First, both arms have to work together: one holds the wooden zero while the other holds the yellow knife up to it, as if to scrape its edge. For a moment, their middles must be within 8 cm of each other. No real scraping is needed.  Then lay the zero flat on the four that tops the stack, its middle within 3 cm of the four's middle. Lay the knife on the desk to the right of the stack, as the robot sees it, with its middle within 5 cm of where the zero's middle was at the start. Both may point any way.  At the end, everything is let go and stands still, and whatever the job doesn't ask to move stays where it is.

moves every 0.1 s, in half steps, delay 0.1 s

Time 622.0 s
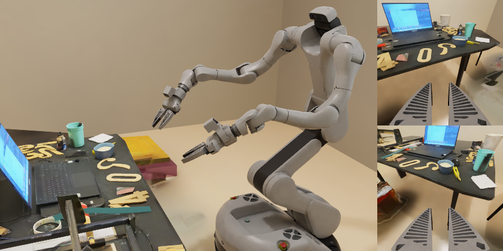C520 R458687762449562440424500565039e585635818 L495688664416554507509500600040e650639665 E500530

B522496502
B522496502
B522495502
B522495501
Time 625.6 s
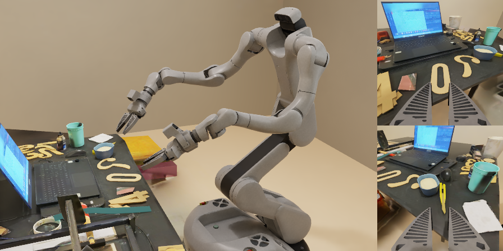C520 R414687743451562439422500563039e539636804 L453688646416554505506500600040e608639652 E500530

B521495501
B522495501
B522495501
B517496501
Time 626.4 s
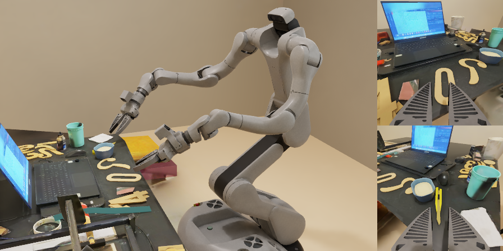C520 R406687740451562439422500562039e531635800 L446688643416554505506500600040e600639650 E500530

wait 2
R488512483 L483510499
R477522469 L468520498
R462528454 L445524499501498503500
R453532445502498501500 L435528494
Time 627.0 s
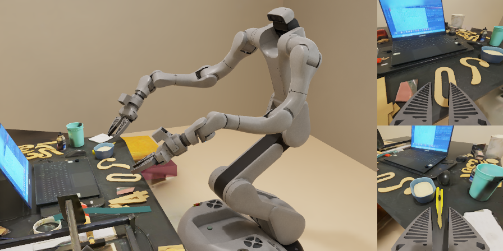C520 R403691736452563439422501562039e528634796 L442692643417555505506499600040e596637650 E500530

R462526454 L448524498
R471514469 L465516499499498502500
R482516483 L480516500
R486518487 L486516502
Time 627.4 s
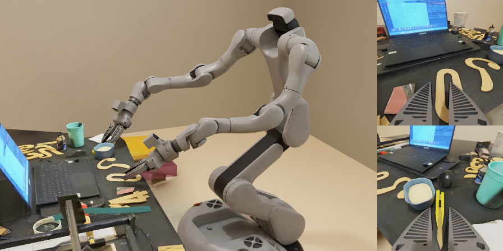C520 R398697728453563439421500561039e522630787 L434698642416554504504499600040e588634651 E500530

R489508495 L491506500
R494500499 L494498499
L496496500
L497496501
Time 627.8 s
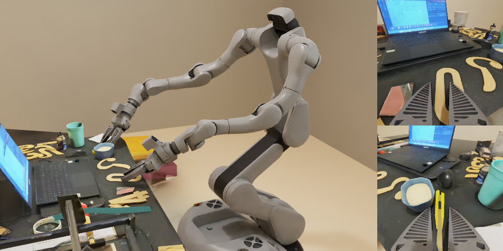C520 R396699726452563438421500561039e521628784 L433700642416554504504499600040e586633651 E500530

L497496501
hold
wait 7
R500502500 L500506500
R500504500 L500510500
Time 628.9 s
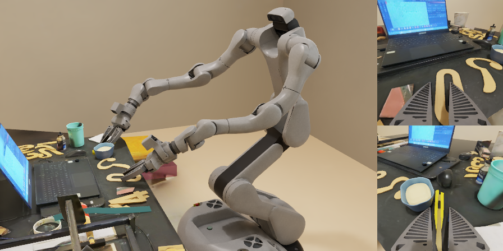C520 R396699727452563439421500561039e521628784 L432699642416554504504499600040e586633651 E500530

R500506500 L501510498
R501506498 L499506497
R501502498500500500460 L498502499500500500460
R500500500500500500460 L498502499500500500460
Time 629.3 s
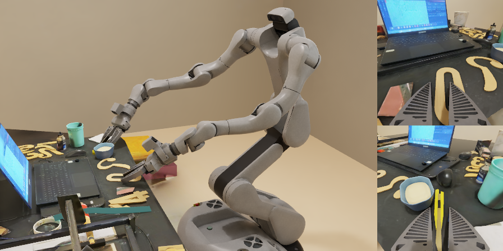C520 R396700727452563439421500561030e521628784 L432701642416554504504499600029e586633651 E500530

R502500501500500500480 L500502500500500500482
R502502501498500499480 L501502498500500500485
R502504501498502499480 L501500498500500500485
R501504503 L501502498500500500485
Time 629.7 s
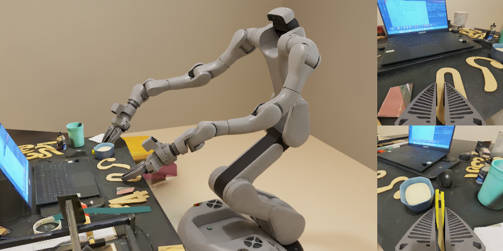C520 R396700726452563439421499561020e521628784 L432701642416554504504499600016e586632651 E500530

R504502502
R503504504
R503504504
R502504505
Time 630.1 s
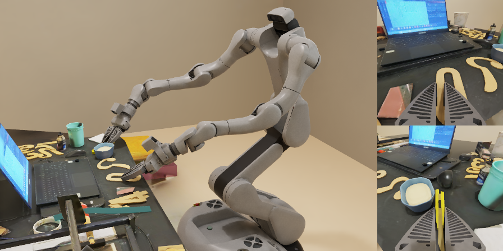C520 R396699726452562439421499561020e521628784 L432700642415553504504499600016e586632651 E500530

R502504505
R503504504
R503504504
R502504505
R502506505
R502504505
R503502504
hold
R503504504
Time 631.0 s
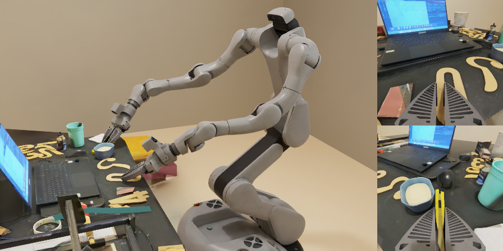C520 R396699726452562439421499561020e521628784 L432701642416553504504499600016e586632651 E500530

R502506505
R502504505
R502504505
R501502503
R501502503
R498484514 L500490500
R494466526 L500482500
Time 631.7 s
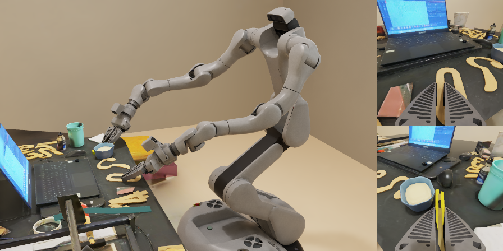C520 R396700726452562439421499561020e521628784 L432701642416553504504499600016e586632651 E500530

R503436532 L500468504
R512416530 L502462505500496500490
R526416497498500495490 L505462518504488500490
R535426463495502491490 L508466530509480500490
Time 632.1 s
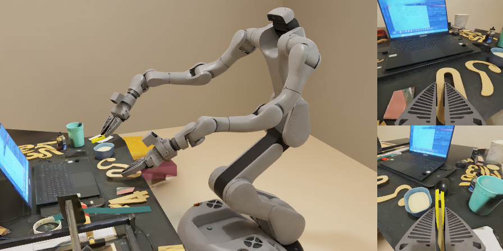C520 R396684730451562439421499562020e522629789 L432695642416554502502500600016e587634653 E500530

R541458418492504489490 L511472543513478501490
R540490386491504487490 L511476547513478501490
R545504367487504485490 L510480544511480501490
R543498361487504485490 L507480541510484502490
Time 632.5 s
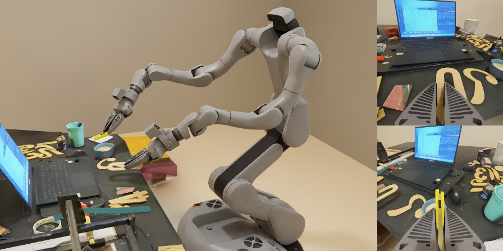C520 R403678713454563437423507564020e523630784 L434689648416554491486493599016e590640663 E500530

R543498361487502485490 L507482532508486502490
R542498359487502485490 L506486525506488501490
R543500361487504485490 L502492514504494500490
R546500360487504485490 L502496505e502500492
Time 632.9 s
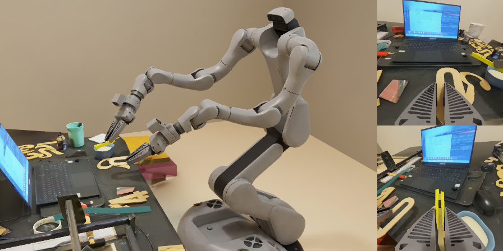C520 R410678687457561434426519565020e525628768 L436686654417553487477488597016e590643671 E500530

R545502375490502489490 Le503498484
R544504388493500492490 L498494495
R534502414495500497490 L496492498
R528502436 L496492500
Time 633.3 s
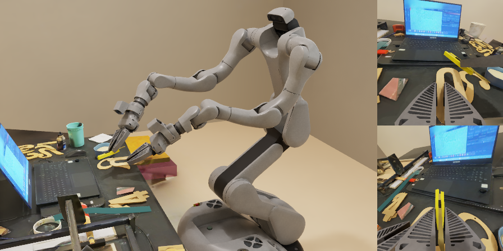C520 R417680666460561432429526565020e527625755 L436687654417554486476488596016e591643670 E500530

R516502466 L496494500
R508504488 L497494501
R503502499 L497492501
L497492501
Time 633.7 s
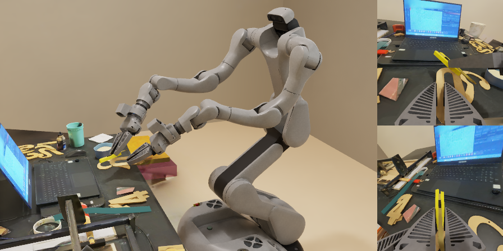C520 R421680658460560431429527565020e530624751 L436687654417554486476488596016e590642670 E500530

L496494503
L496494503
L497494501
R502504501 L497494501
R502504501 L496494503
R502504501 L496494503
L497494501
L497494501
L496494503
R506502507 L501498474
R511502514 L509500444497500501490
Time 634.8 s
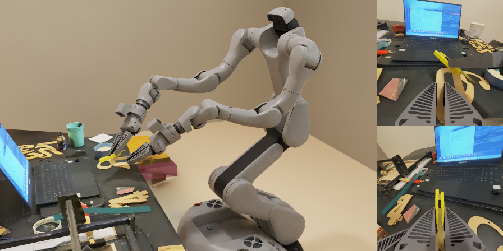C520 R421679658460560431429527565020e530624751 L436687653417554487477488596016e591642669 E500530

R510502516 L515502407493500501490
R507504514 L514502394493500501490
R506504505502500501490 L516504382494498499490
R506506501504498502490 L515502383494500499490
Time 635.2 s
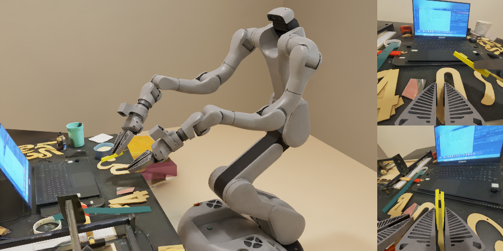C520 R422680660460560431429527565020e532627752 L440690636417554485477491597016e593641660 E500530

R506508496505498504490 L515500383493500501490
R505508494506498505490 L517500380491498500490
R506508492507498508490 L518500382491498500490
R506504487506498510490 L515500383493500501490
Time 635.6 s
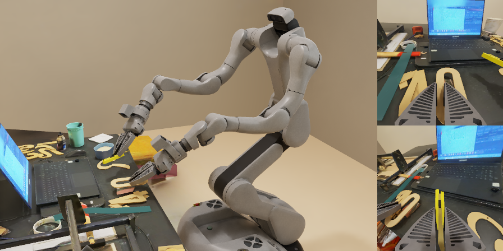C520 R424682659459561433427522565020e533628752 L444692613418555482476496597016e595637649 E500530

R507506486506498510490 L511506401494500499490
R509506486506496510490 L509510420
R509506486506496510490 L501516456
R506506487506498510490 L498520481
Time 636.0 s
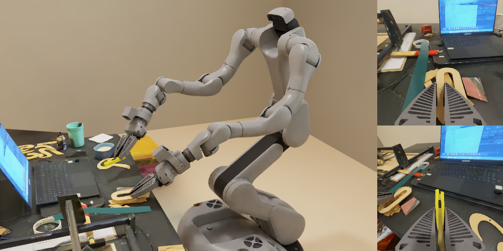C520 R425684657456562435425514564020e535629751 L447696596419555481476499597016e595632642 E500530

R506508487506498510490 L495508497
R507506486506498510490 L495498502
R506506487506498510490 L495498502499500502520
R506504487506496507490 L495498502499500502520
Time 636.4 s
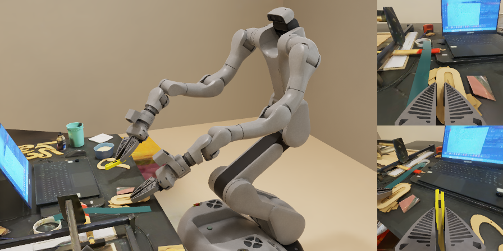C520 R427686655453563438423505564020e537630751 L447698594418554480476499597017e594631641 E500530

R504502491504498506490 L496496503499500502518
R503500495504498506490 L496496503
R503498495 L496496503
R499498497 L496496500
